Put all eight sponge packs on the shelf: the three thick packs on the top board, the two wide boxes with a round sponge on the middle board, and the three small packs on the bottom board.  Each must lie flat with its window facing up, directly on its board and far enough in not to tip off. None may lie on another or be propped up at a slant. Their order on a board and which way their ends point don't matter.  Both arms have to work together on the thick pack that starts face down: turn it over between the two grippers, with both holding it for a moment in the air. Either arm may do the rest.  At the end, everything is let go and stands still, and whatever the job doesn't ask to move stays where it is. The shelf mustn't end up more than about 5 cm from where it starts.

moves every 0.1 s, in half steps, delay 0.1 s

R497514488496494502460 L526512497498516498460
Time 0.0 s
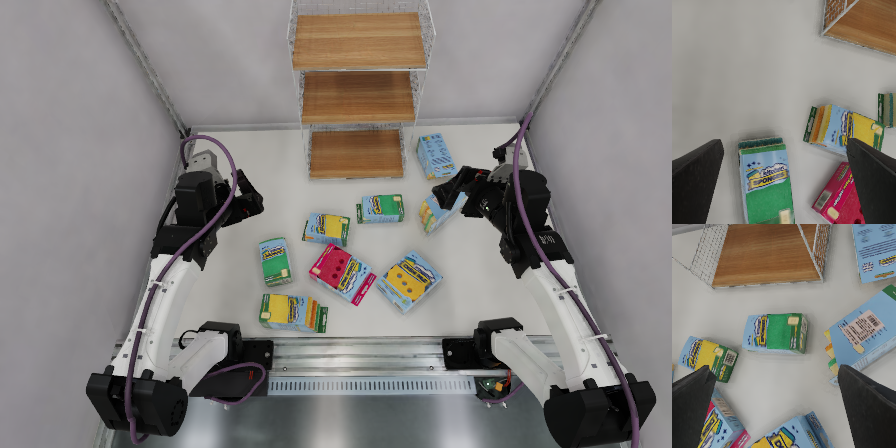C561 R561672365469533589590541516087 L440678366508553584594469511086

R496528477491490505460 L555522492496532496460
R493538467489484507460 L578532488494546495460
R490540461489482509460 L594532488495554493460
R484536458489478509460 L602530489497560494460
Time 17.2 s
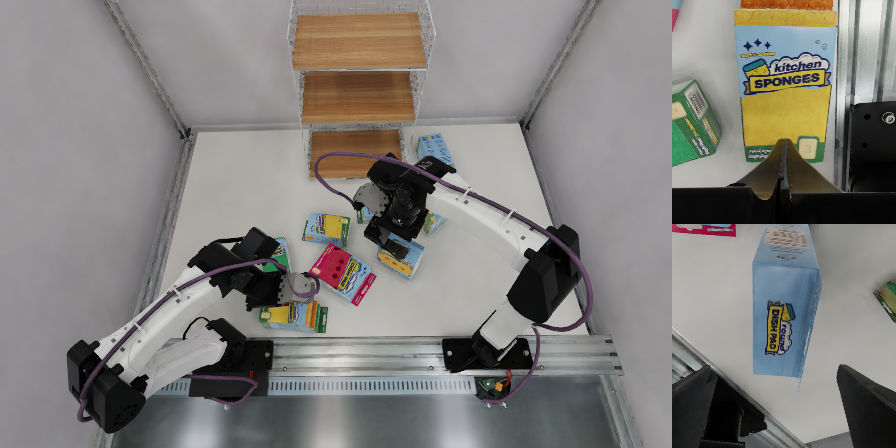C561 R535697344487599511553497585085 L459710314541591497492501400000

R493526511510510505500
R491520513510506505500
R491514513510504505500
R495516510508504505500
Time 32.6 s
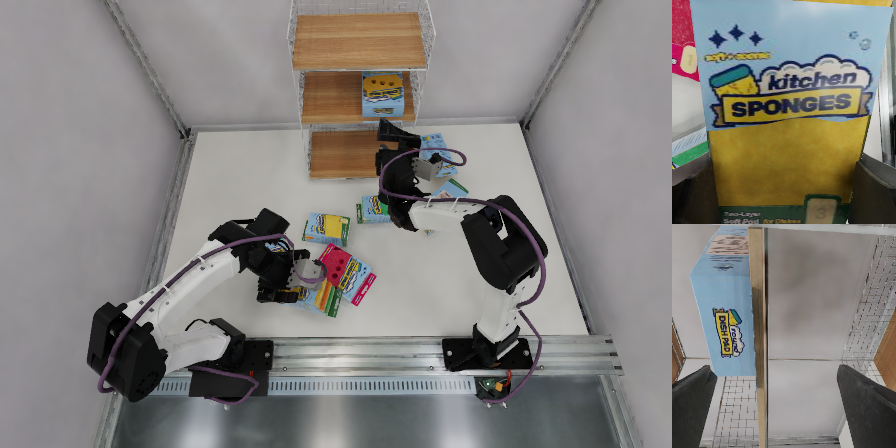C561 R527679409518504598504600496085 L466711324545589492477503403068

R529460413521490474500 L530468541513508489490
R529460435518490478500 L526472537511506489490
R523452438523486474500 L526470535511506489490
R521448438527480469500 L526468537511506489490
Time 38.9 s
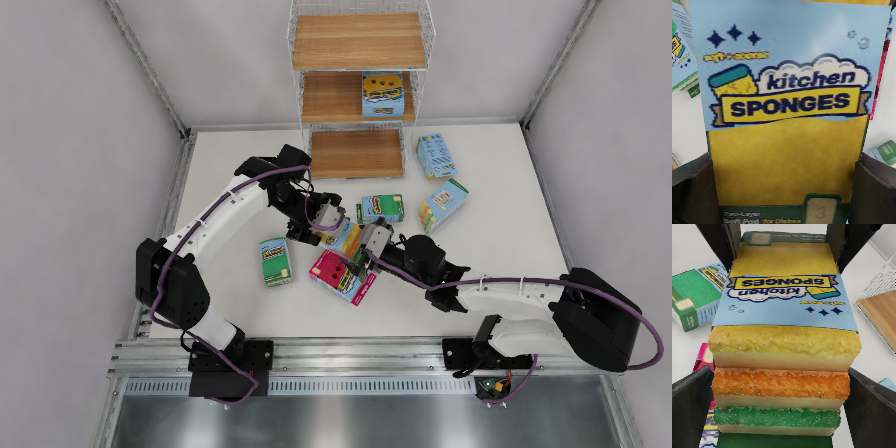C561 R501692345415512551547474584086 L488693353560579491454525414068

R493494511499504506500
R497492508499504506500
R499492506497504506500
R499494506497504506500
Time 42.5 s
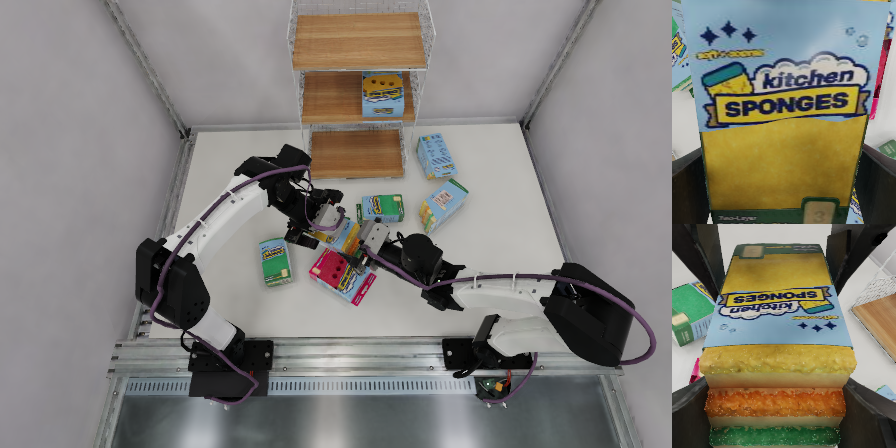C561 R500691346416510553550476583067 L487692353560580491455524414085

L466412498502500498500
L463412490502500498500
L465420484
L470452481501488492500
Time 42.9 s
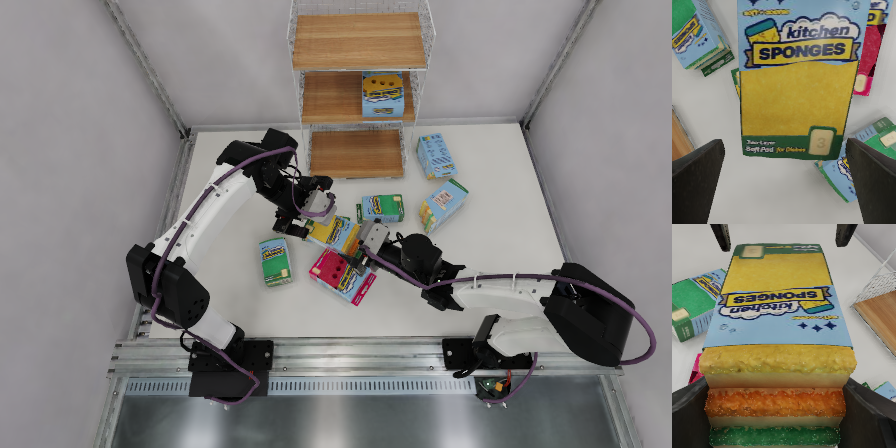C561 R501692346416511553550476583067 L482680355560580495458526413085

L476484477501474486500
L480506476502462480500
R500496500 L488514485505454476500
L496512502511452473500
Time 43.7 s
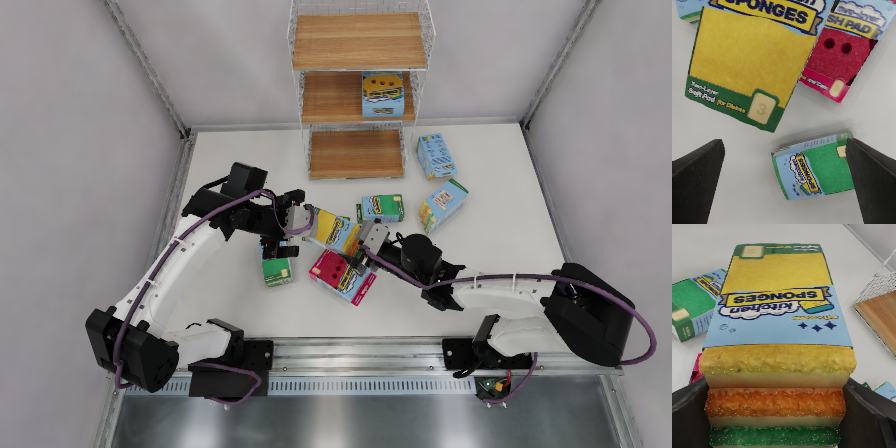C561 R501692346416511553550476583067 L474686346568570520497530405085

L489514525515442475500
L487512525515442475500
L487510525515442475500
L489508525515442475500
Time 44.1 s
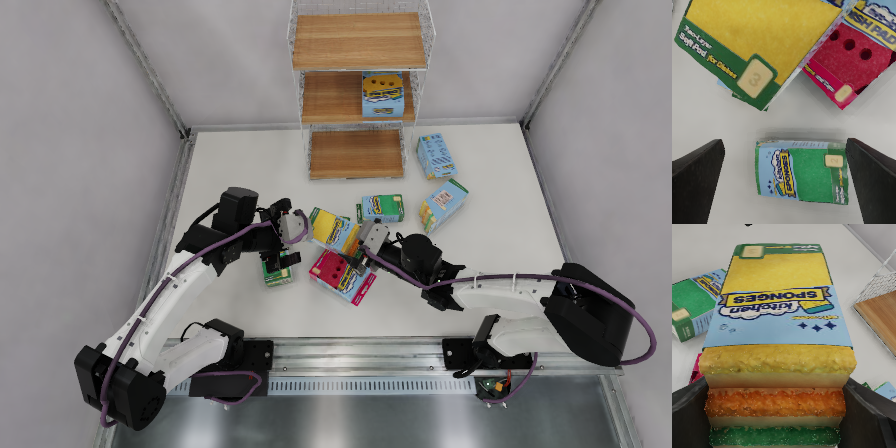C561 R501692346416511553550476583067 L470691345566564540525532409085

L489508525515442475500
L488510523515442475500
L484508522517440476500
R510474517500510504490 L483504524516444478500
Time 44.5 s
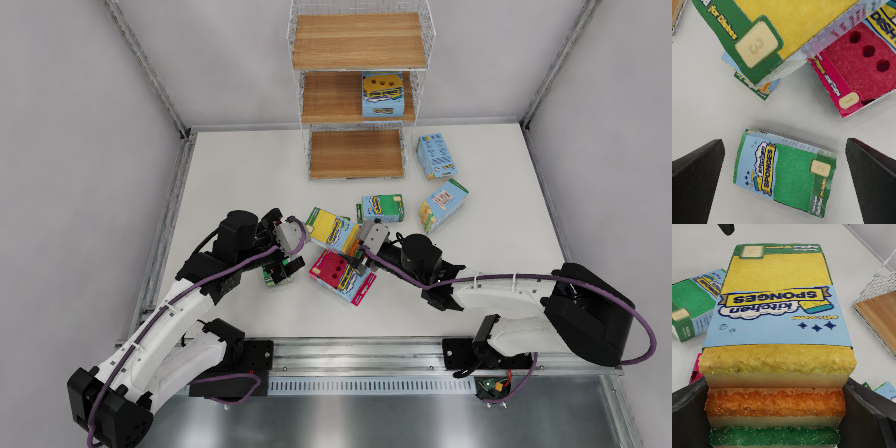C561 R501692346416511553550476583067 L468697344559557557549531419085

R521450532499520506490 L483498524516448478500
R527426545501528510490 L483494526514450479500
R524436541499524508490 L487490525514462483500
R528442543497528508490 L488494523512464485500
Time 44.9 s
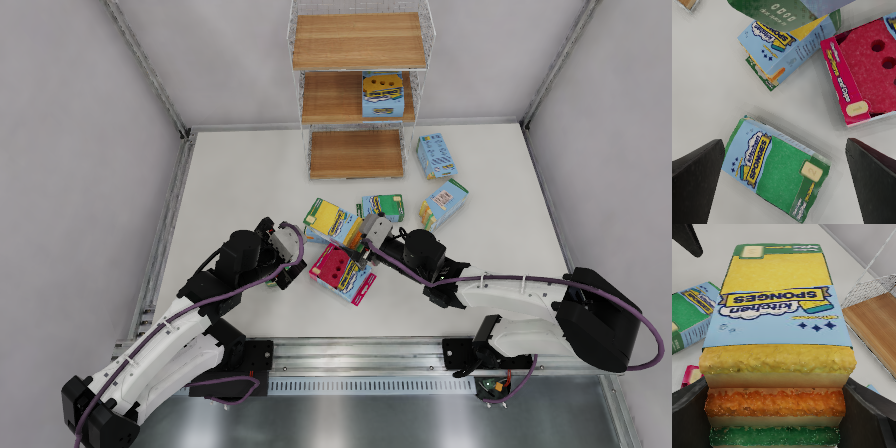C561 R503682350420504559557475579067 L466699344550551570566530431085

R532454544491530505490 L486494521514462483500
R535446550491534505490 L486500517514460481500
R530454541493528505490 L490494515514468485500
R532448542493530507490 L486492517514464483500
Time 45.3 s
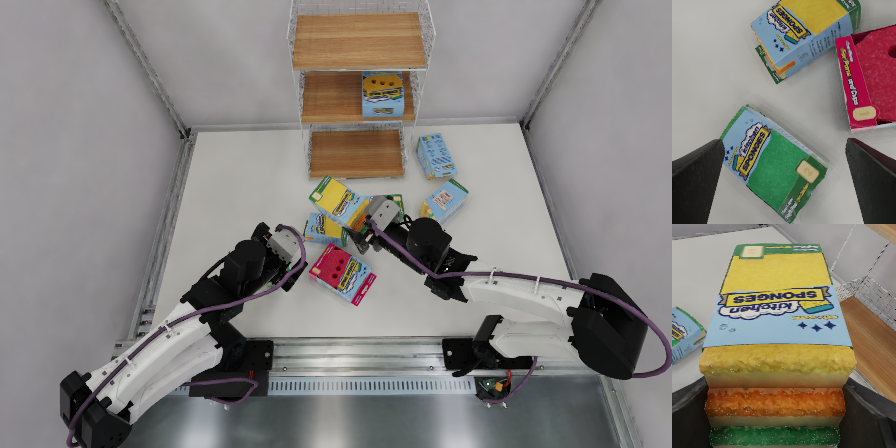C561 R506673356427502569567477571067 L464702343543548576575528440085

R534452542491530507490 L484490518514462483500
R539440550491534507490 L482498514514458481500
R532452540493528507490 L486494515512466485500
R534450540493530507490 L484494514514464483500
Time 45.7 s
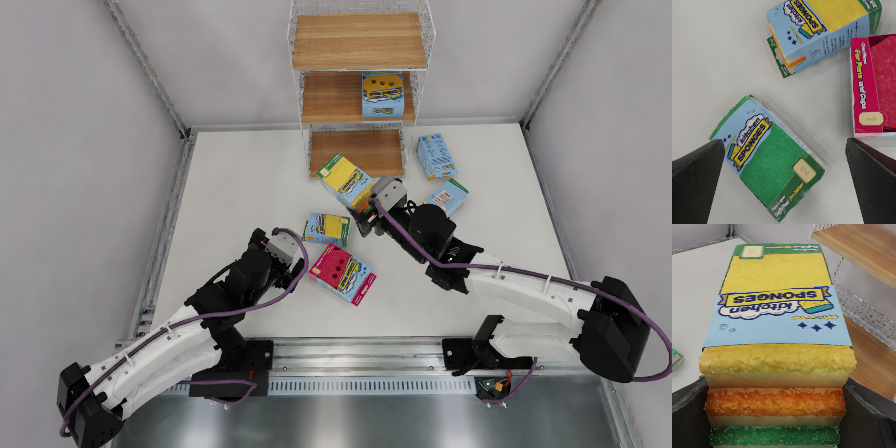C561 R510664362437499577576480562067 L463704343534546582583526451085

R534454540493530507490 L482494514514462481500
R539440550493534509490 L481502510514458481500
R530456541493528507490 L485496510514466483500
R530462541491530505490 L483494512514464483500
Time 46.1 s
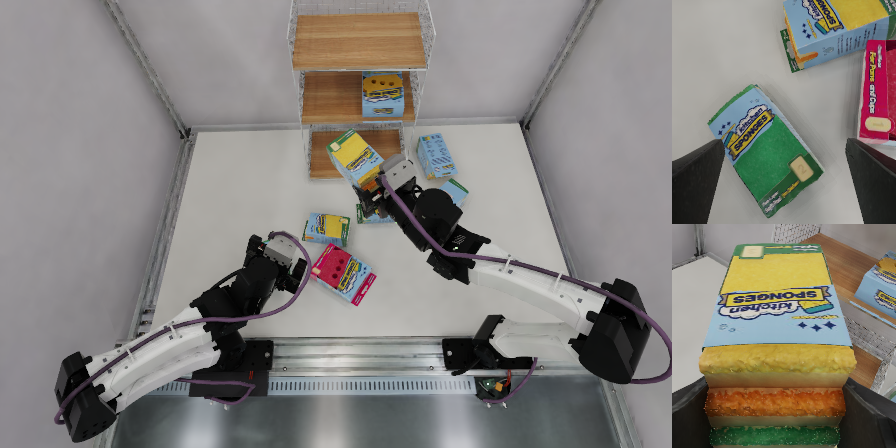C561 R515653367447495585584483551067 L461706343526542587590522463085

R530468543489530505490 L481498512514460483500
R535456552489534505490 L479506508512458483500
R530466541491528505490 L483504508509466487500
R532464540491528507490 L479502508512464485500
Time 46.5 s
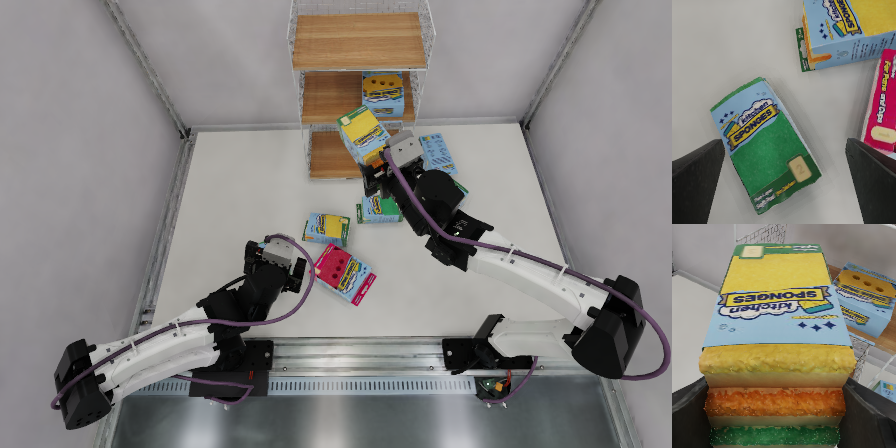C561 R518644373459493591591486540067 L460708342516540590595519475085

R532466542491530505490 L479500508514460483500
R535452550491534507490 L479506504514458483500
R528466539491528505490 L481504504511466487500
R530466537491528507490 L475504503512464485500
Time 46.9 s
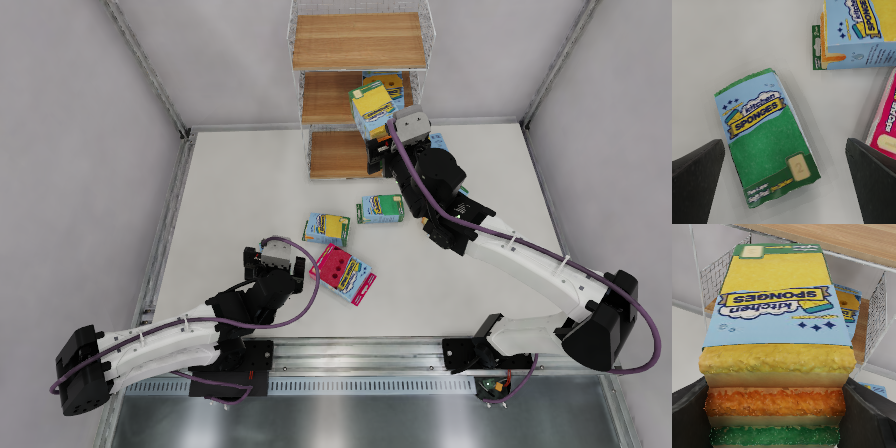C561 R522635378471491595595490528067 L458710342506538592598514488085

R532468540489530505490 L474504503514460485500
R533460548491532507490 L474510499511460487500
R528472539491526505490 L476510499509466493500
R527482531491524505490 L476500501511468491500
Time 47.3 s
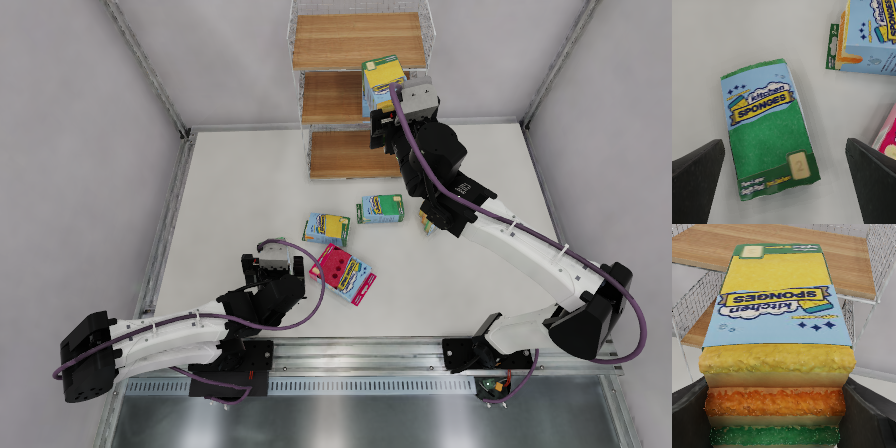C561 R526626384483490598599495516067 L456713341495537593599510502085

R523490527490522503490 L481488504515472490500
R519488528490520503490 L485484504515474490500
R517490526492518501490 L491480507515476492500
R516498522492516501490 L493478507515480494500
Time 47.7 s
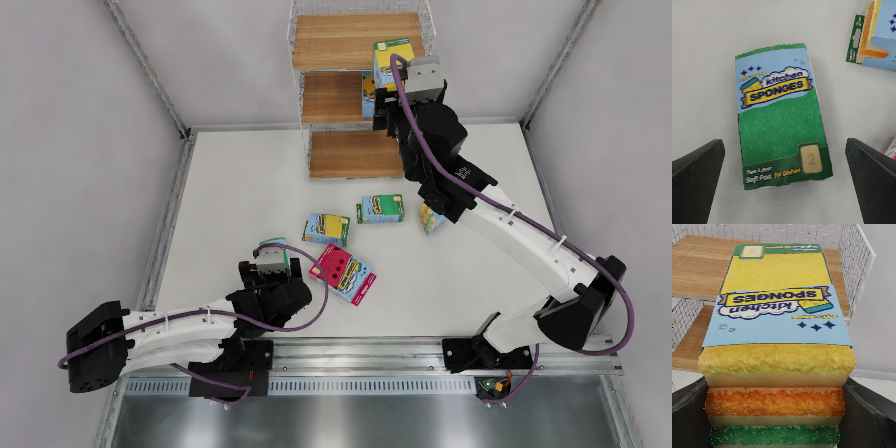C561 R529621387492490599600497508067 L454716340487537592599506512085

R514504518492512501490 L495474510515482494500
R510506517492512501490 L495474508515484494500
R510504517492510501490 L497472510515486496500
R508502517492510501490 L497472510515486496500
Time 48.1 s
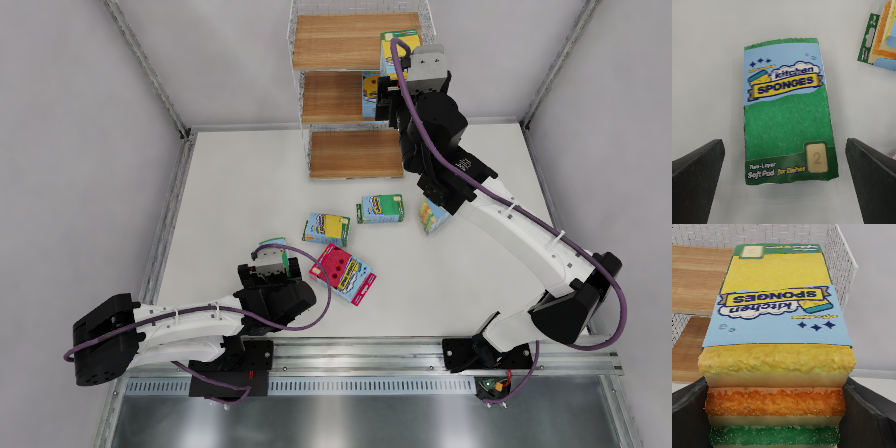C561 R530618389496491599600498503067 L453717340483538591598503517085

R508502515492510501490 L497472510516488498500
R505508513492508501490 L497474510514490499500
R503514510492506499490 L499472510514492501500
R501518508492504499490 L501470510514494501500
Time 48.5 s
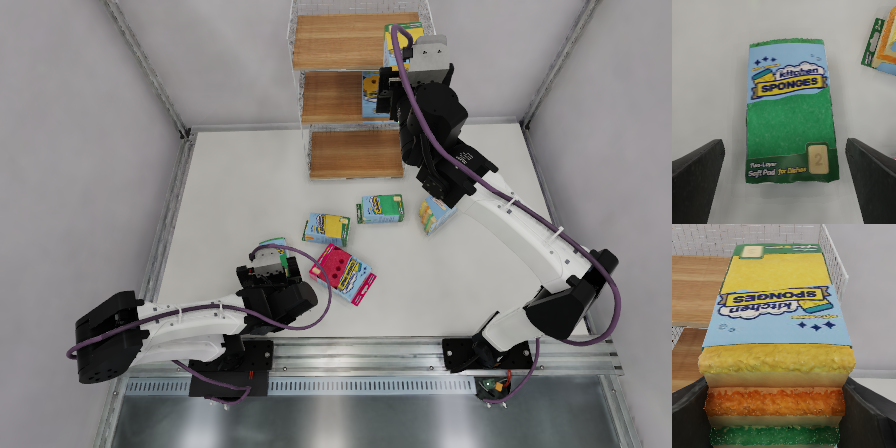C561 R531616390499491600600499501067 L452718340480538591598502521085

R501520508492504499490 L503468510514494501500
R501518508492504499490 L503468510514494501500
R501516508494504499490 L501472510514496501500
R499516506494502499490 L497482508510496503500
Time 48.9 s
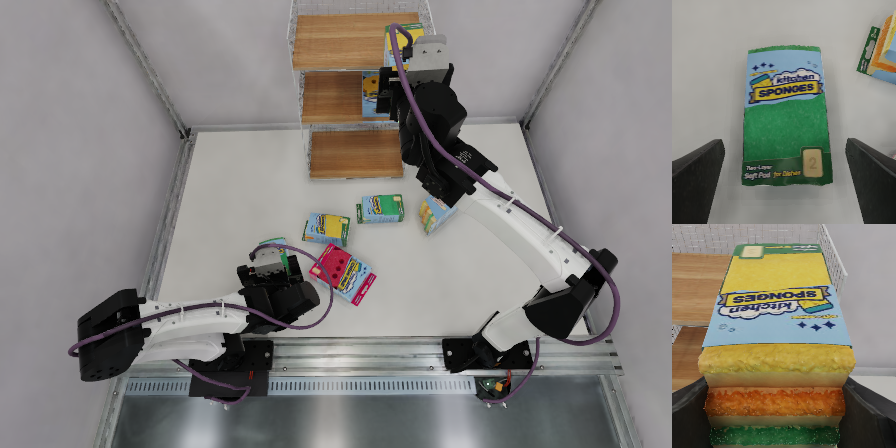C561 R531617390500492600600499500067 L453715341479534592598501522085

R500510504 L494492503506498503500
R500504500 L496496502
hold
hold
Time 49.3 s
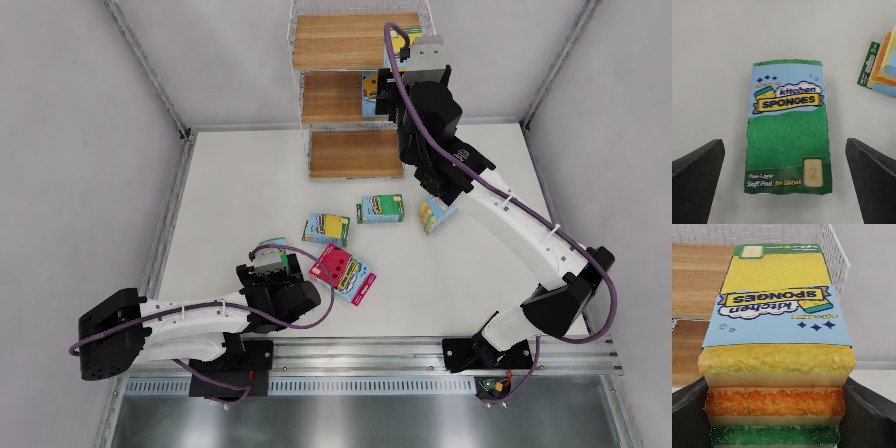C561 R531619391501495600600498499067 L452713341477531592597501524085

hold
hold
L500504498
L500504498
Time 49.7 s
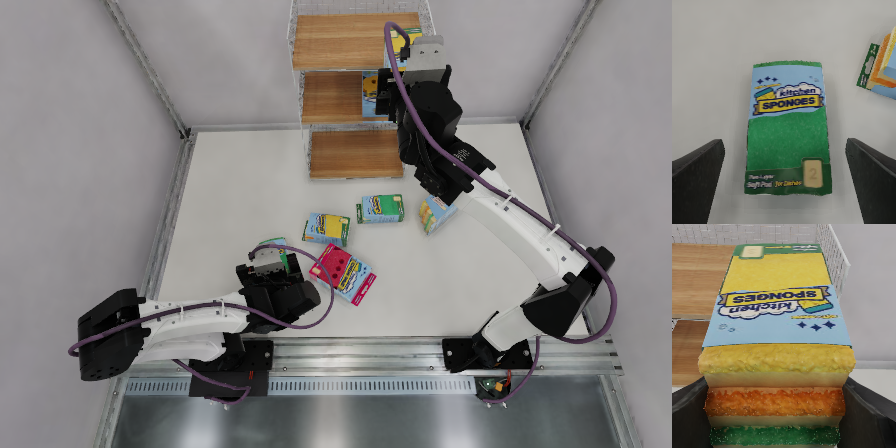C561 R531619391501495600600498499067 L452713341477531592597501523085

L500504498
L500504498
L500504498
R501500530 L502514496
R502502561 L505524492
R502504579 L507530493
R493514588500498498490 L503536494
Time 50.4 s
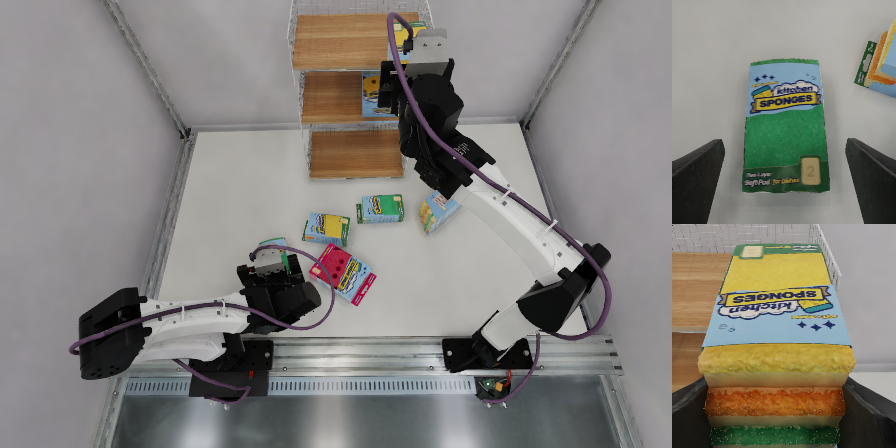C561 R534618397505494600600499495067 L454715341479532592598502522085

R485516587500492498490 L498536498
R483508581502492500490 L496532498503496494500
R487504583504490500490 L498532500503498494500
R490502579504492502490 L500532500503498494500
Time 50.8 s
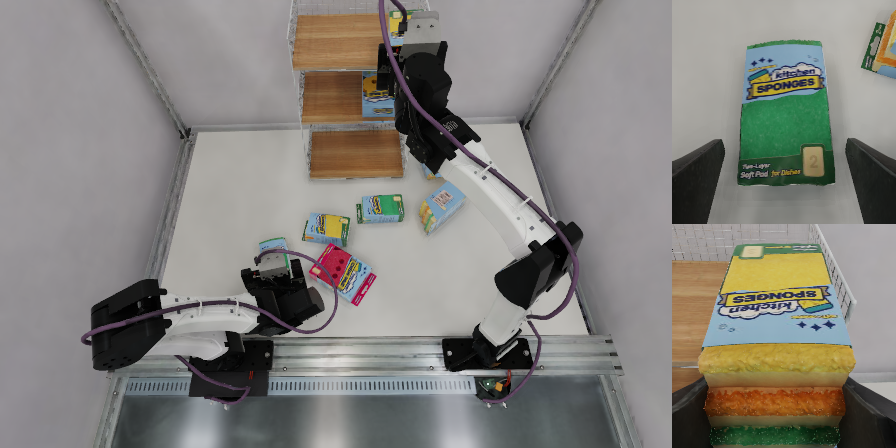C561 R534620411506494600600498494067 L454719340478533592597504522085

R488502575504490502490 L498530500503498494500
R487504551502492502490 L498522500
R486510541500490500490 L498522500
R486512535498492500490 L496524500
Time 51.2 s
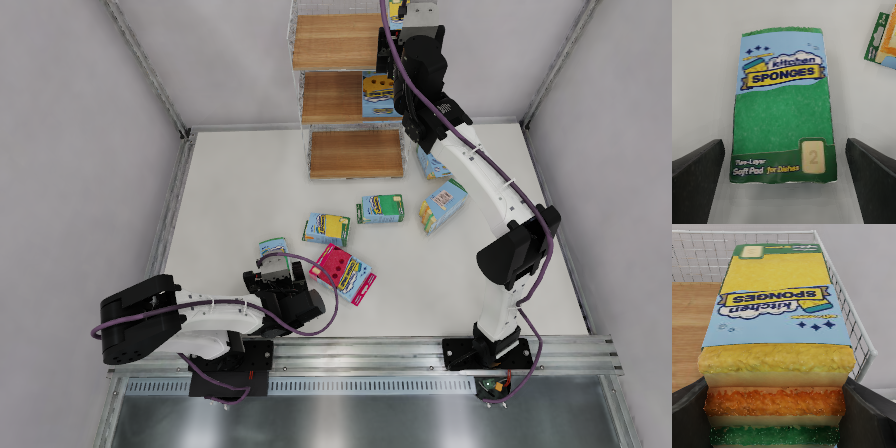C561 R534621421506493600600499494067 L454722340478533592597503522085

R490510537500492500490 L494528499
R490514533498494500490 L494524499
R491522529496494498490 L496520500
R490518523498494498490 L496518500
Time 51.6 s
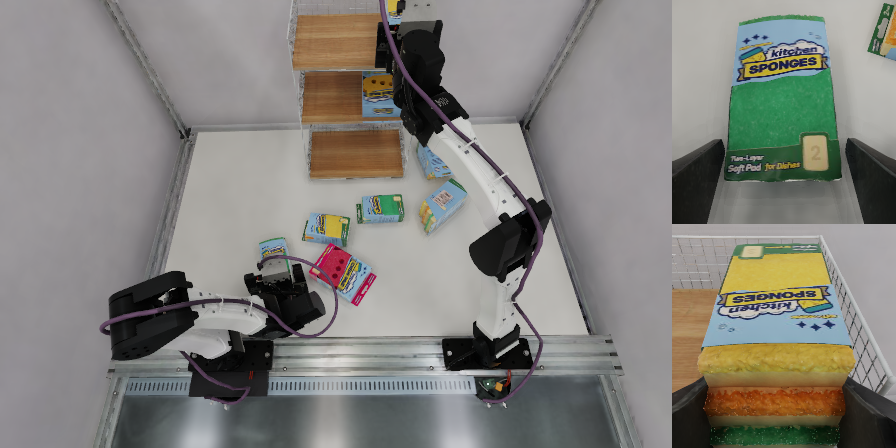C561 R534622426505493600600499495067 L454726340478533592597503522085

R490514521498494500490 L494520499
R492512519500494500490 L492520499
R492510521 L494520499
R492512519 L494518499
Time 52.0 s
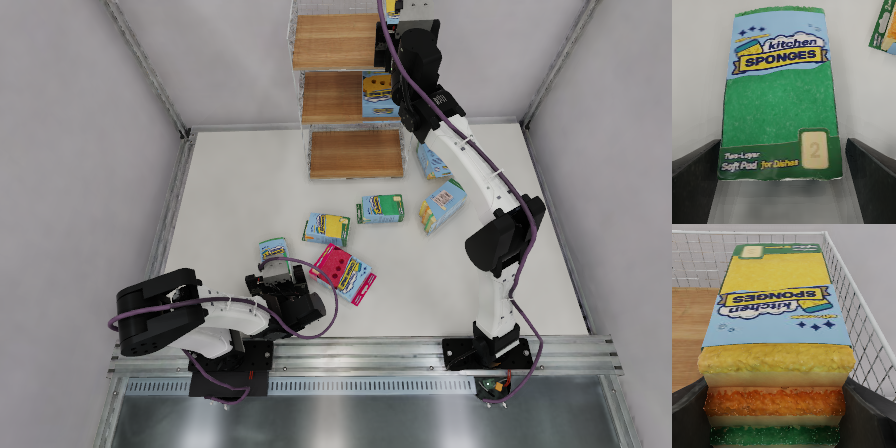C561 R534623428504493600600499495067 L454728340478532592597502522085

R490510517 L494514499
R491506511 L492510499
R491502507 L492506499
R492498503 L490506499
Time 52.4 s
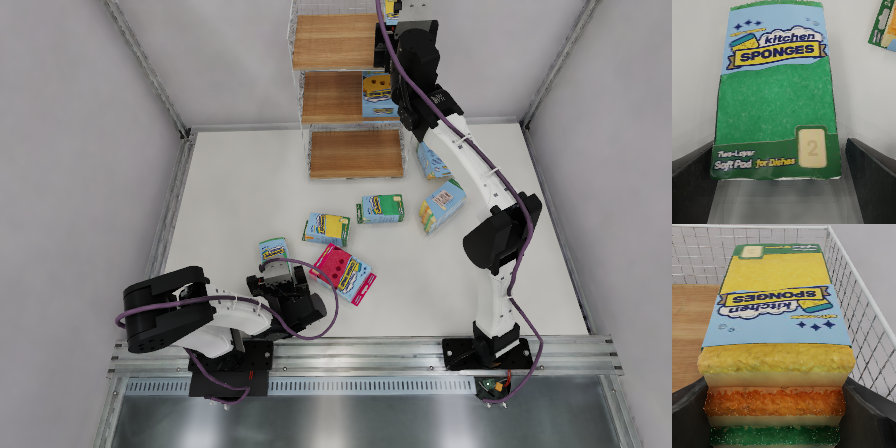C561 R534625430504494600600498496067 L455729341478532592597501522085

R492498503 L488506499
R492500503 L488506499
R494500503 L490506499
R496500504 L494502499
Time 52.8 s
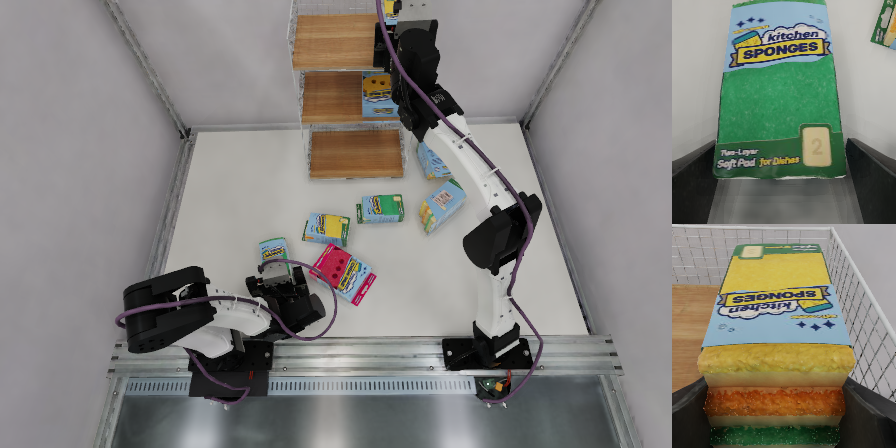C561 R533624430503493600600498497067 L454729340478532592597501522085

R498500504 L496500502
L496500502
hold
hold
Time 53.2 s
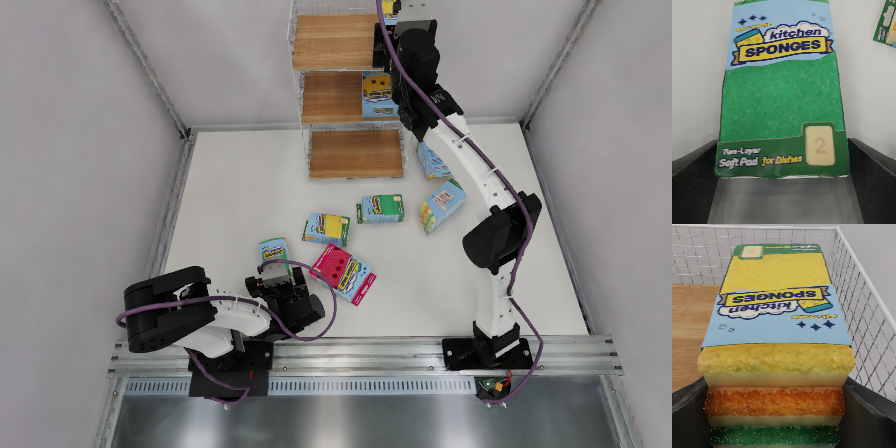C561 R533625431502493600600499498067 L454730340478532592597501522085

R502496498
hold
hold
hold
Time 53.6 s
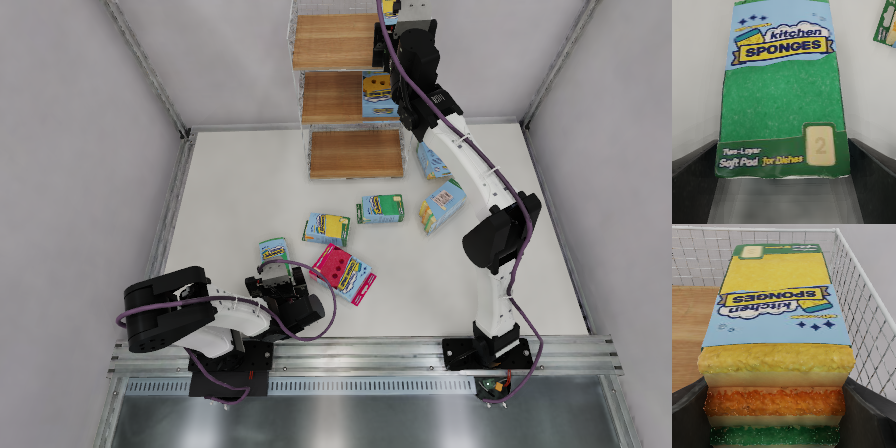C561 R533624431502493600600499498067 L454730340478532592597501523085

hold
R500500498498500500514 L500500500500500502460
R500500498498500500511 L500500500500500502460
R502500498498500500510 L500500500500500502460
L500500500500500502460
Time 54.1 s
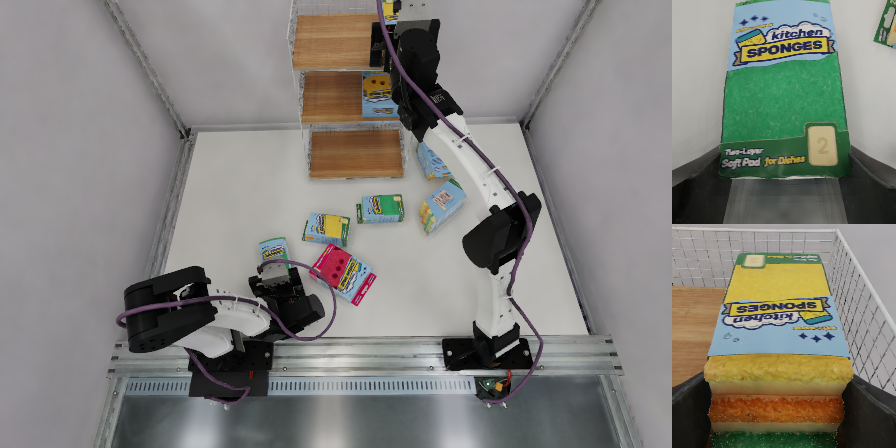C561 R533624431502493600600499498078 L453730340478532592597501523067

L500500500500500502460
L500500500500500500460
L502498500
R500506500
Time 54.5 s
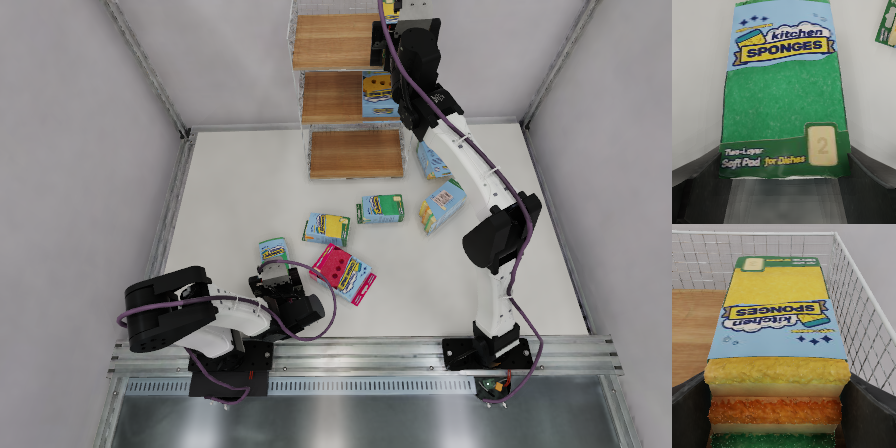C561 R533624431502492600600500498077 L453730340478532592597502523067

R499500488 L504468500
R498490478 L506438503
R499482468 L508416503
R502476440 L515414510500502498490
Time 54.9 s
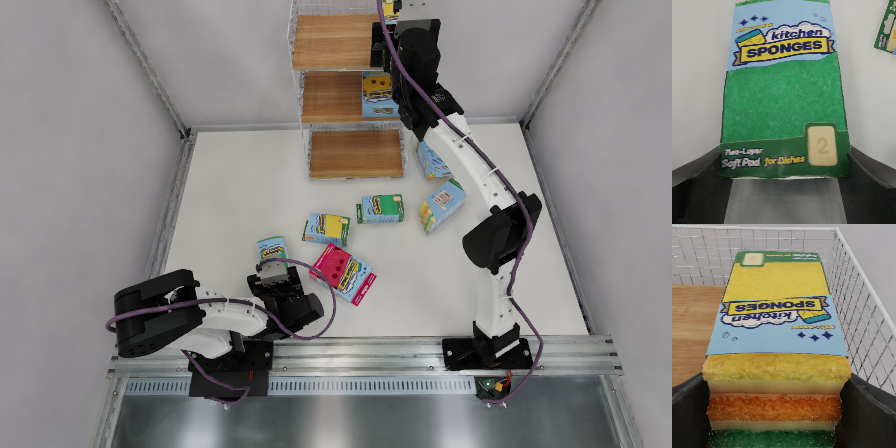C561 R533625430502494600600498498077 L454723341479531593597498523067

R503470412 L513428511497504506490
R502468406 L507450511495504512490
R512484411500500502500 L516452516495506510490
R526512426494502501500 L524450519496508504490
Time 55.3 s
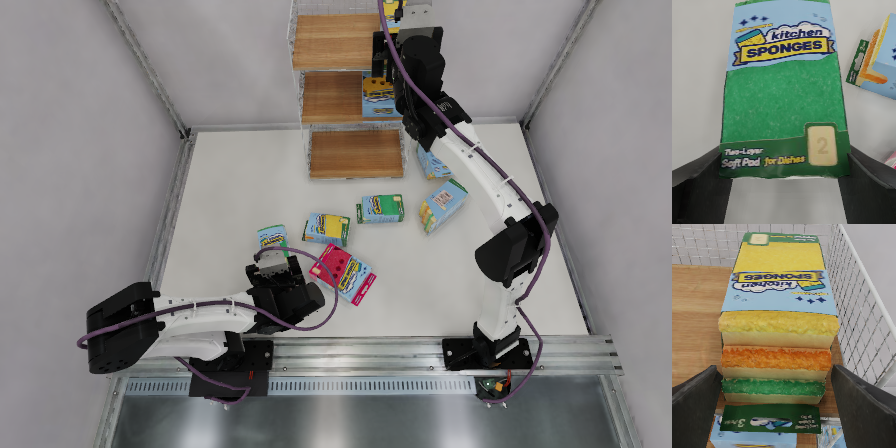C561 R533622419499496600600498501077 L455714343478530593597501522066

R533546439486502501500 L530450519496508500490
R534566449480502500500 L538450522496510496490
R537576456478500500500 L544454525496512496490
R541584458474500497500 L545456527495512493490
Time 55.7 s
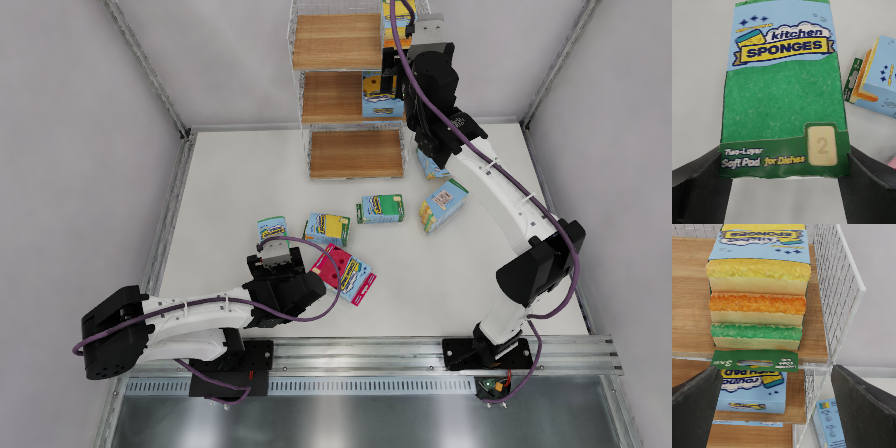C561 R537629410499504600600498501077 L457708345478529593598505521067

R531564469480500498500 L542464521497512492490
R531564471480498500500 L548468525497512490490
R529570469478496500500 L549472531497514490490
R536588462472494499500 L554470540497514488490
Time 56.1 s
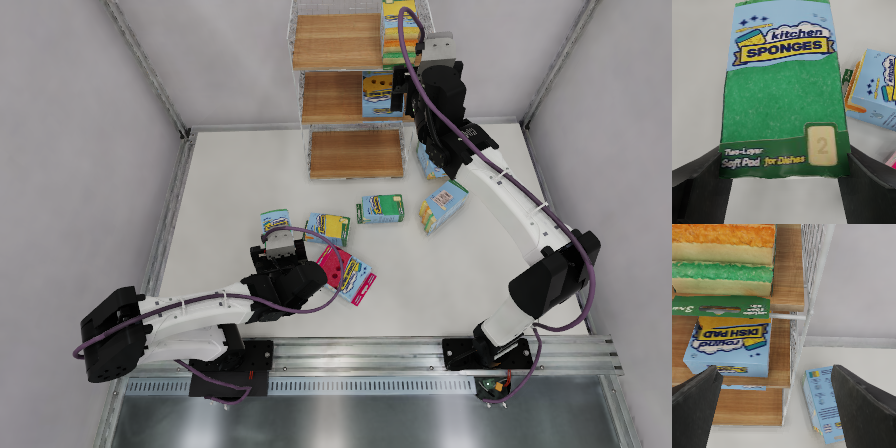C561 R543638406500514599600497501077 L459705348479530593598508520066

R527566469480496498500 L551472534498514486490
R527566471478494500500 L556478536499516486490
R529572475476494499500 L558482542499516486490
R539590474470492499500 L561486551499516486490
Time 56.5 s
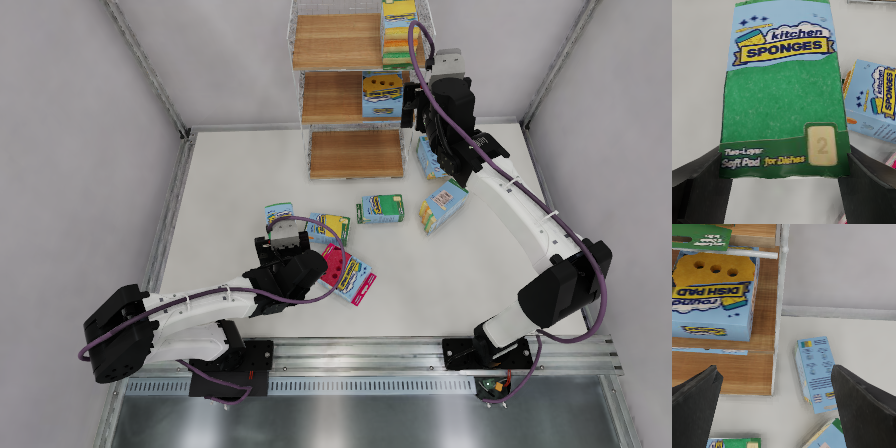C561 R548647403498524597600497503077 L462704353480531593598509518066

R533574477476496497500 L556482542502514484490
R530574479476494497500 L560480543504516482490
R530574483474492497500 L560482545504516480490
R538586484470492499500 L563488553504516482490
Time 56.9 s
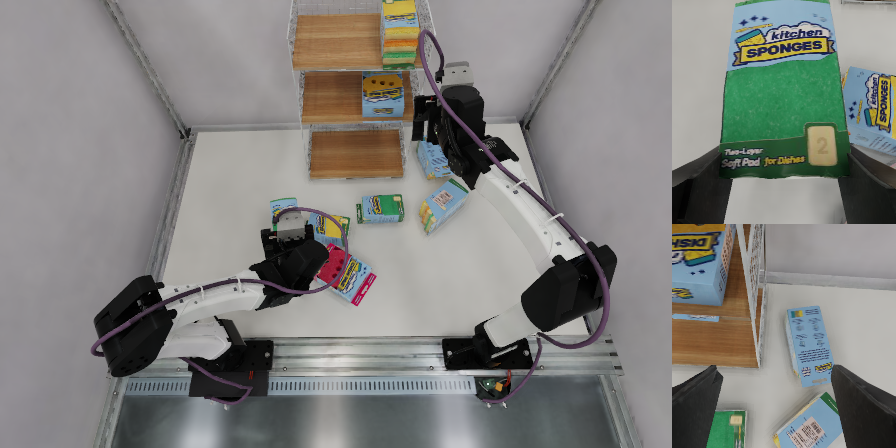C561 R554658401497536593600496504077 L464705358482533593598510516066

R534570485476494497500 L556484544504514480490
R531576491472492497500 L559482547506516481490
R528582497470490497500 L561478549506516481490
R536596504464490496500 L564482557506516481490
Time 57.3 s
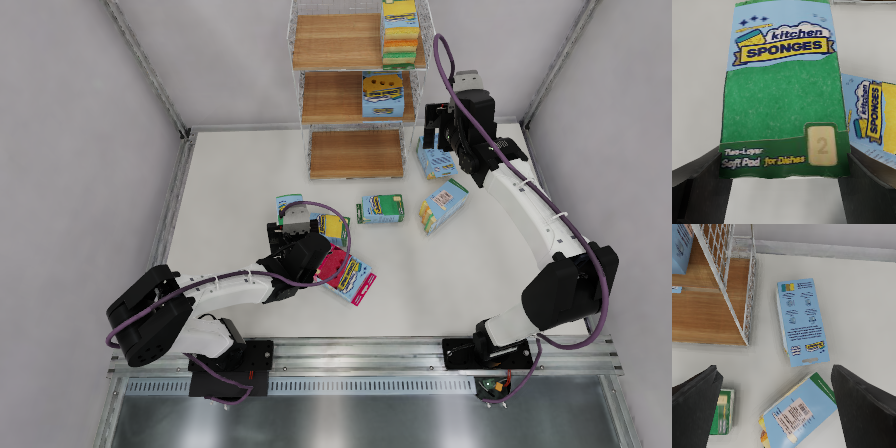C561 R561665400496546589600498505077 L467708363483534593598510514066

R541610514458490494500 L564484563506518481490
R534610522457488491500 L566482563508518481490
R526594525461486492500 L568478562508520481490
R519584528464484494500 L572474564508520481490
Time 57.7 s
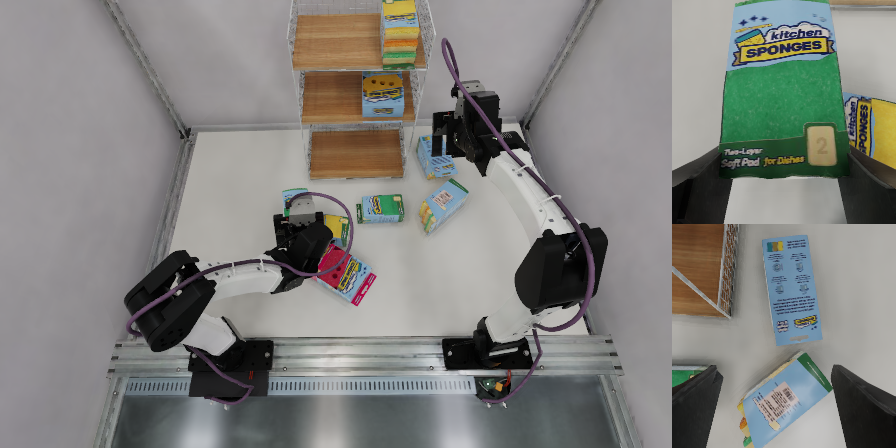C561 R569681404497563578600498506077 L470711370485535592599511512066

R517584530464484494500 L572472564508520481490
R513582532464486494500 L568472564508518481490
R506588535462486494500 L568474562510518481490
R505588533460486494500 L566474561510520483490
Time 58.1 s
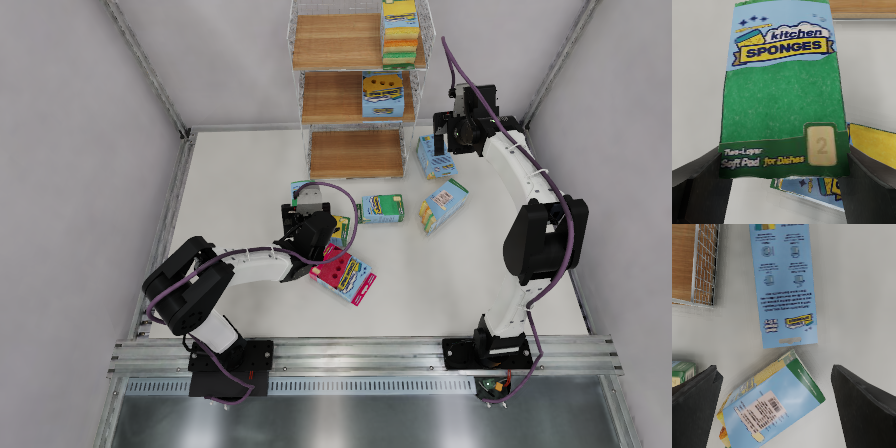C561 R572691412495574567600499509077 L474712377488536593599510509066

R503584530460488494500 L564472559510520483490
R502566514468490495500 L557468548510518483490
R502558504472490495500 L556466544510516483490
R500550498474490495500 L554466540510516483490
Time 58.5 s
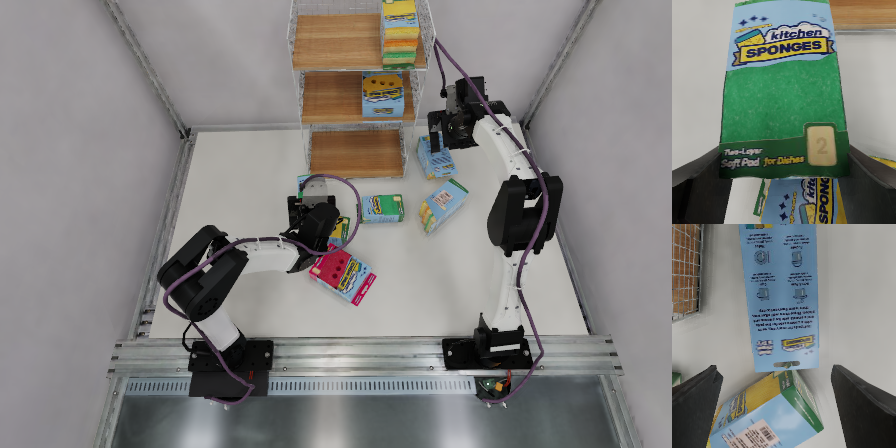C561 R572701418494583555599499512077 L477713382490536593599509507066

R501542508478490496500 L554468540510516483490
R501544508478492496500 L548468537508514483490
R502546498478492496500 L547468535508514483490
R503542492480492496500 L547466531510514483490
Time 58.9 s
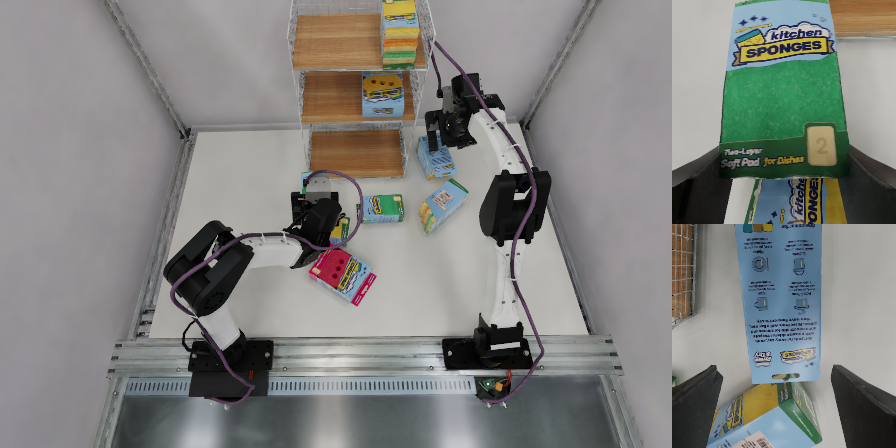C561 R572705422494586550599499514077 L479713385492536593600509505066

R503536492482492496500 L545468529508514485490
R503532494484492496500 L543470527508514485490
R500532498484492496500 L543468529510514485490
R500534496484494496500 L541470527510512485490
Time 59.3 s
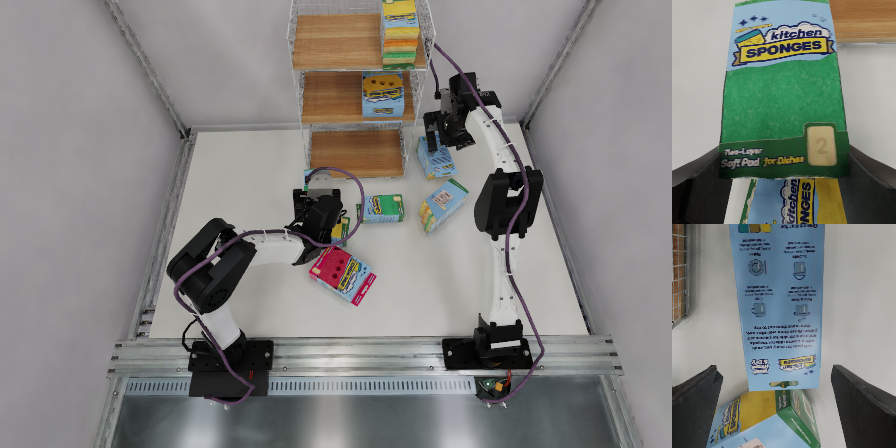C561 R572707423494588546599499515077 L481713387493536593600508504066

R501530490484494498500 L540470524510512485490
R502526484486494499500 L540468522510512485490
R500520482488494497500 L538464522510512483490
R501518486492494497500 L538462522510512483490
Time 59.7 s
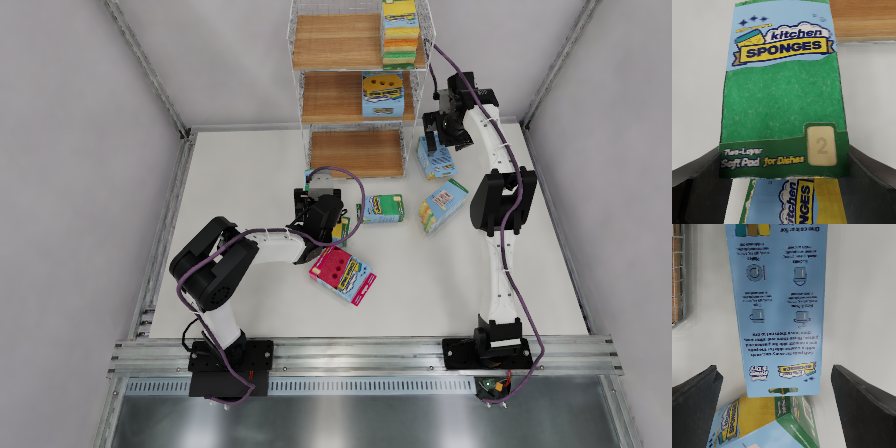C561 R572709423494590543599500515077 L481714387493536593600509504066

R499516490492494497500 L538462522510512483490
R499516490494494497500 L534466518510510485490
R499516490494494497500 L525478511507508491490
R499514494494496499500 L512490503502504496490
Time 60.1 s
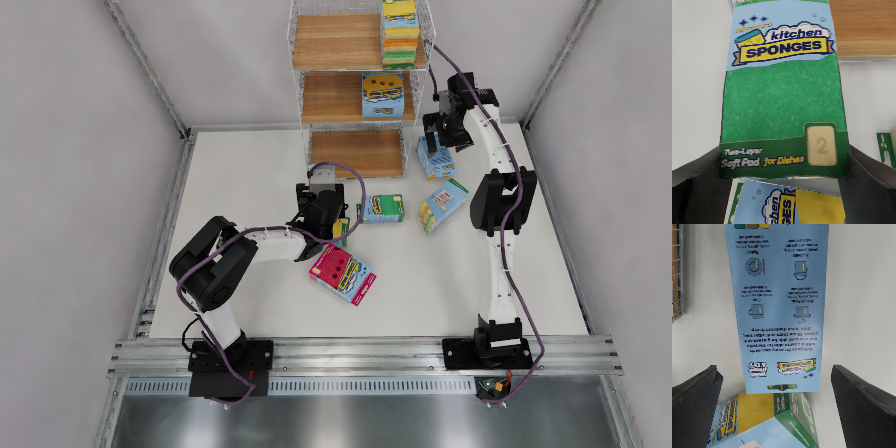C561 R572709423494591542599499516077 L485710390499533594600502500067

R499512494 L504496500
R498510496
R498504500
L496502498
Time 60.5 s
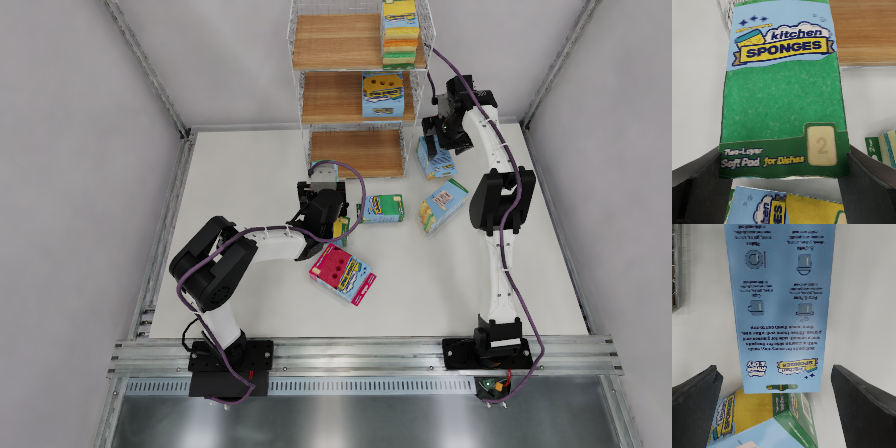C561 R572711422493592539598500517077 L486709390501532595600501499067

R500494504 L496502498
R500492504 L496502498
R500496502 L496502498
R500496502 L496502500
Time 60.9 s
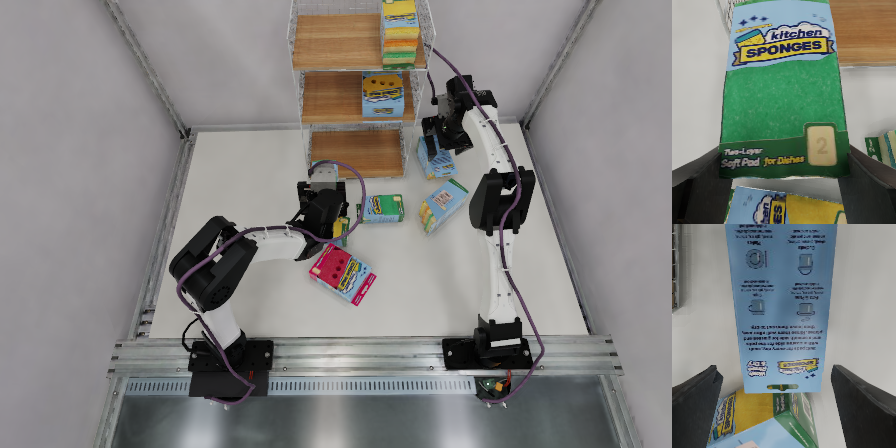C561 R572711422493592539598500518077 L486709390501532595600501499067

R500496502 L496502500
hold
hold
hold
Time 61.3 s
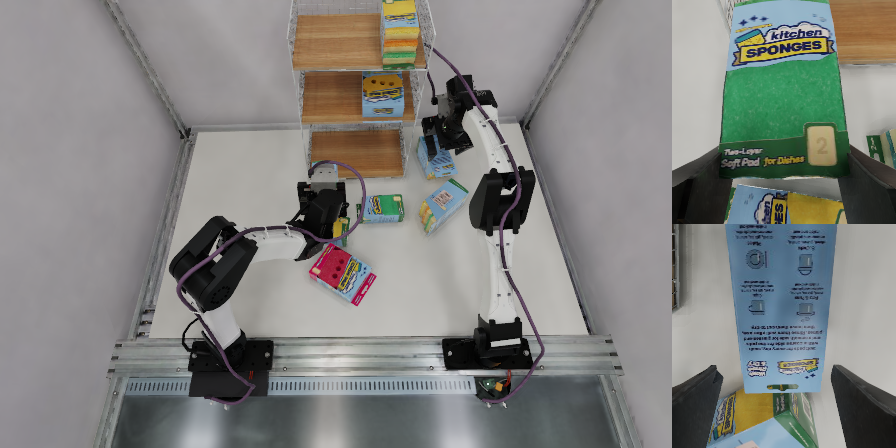C561 R572711422493592539598500518077 L485710390500533594600502499067

hold
hold
R500508502502500500509 L499510528
R502520502502500500509 L500520556
R502526502502500500507 L501526570
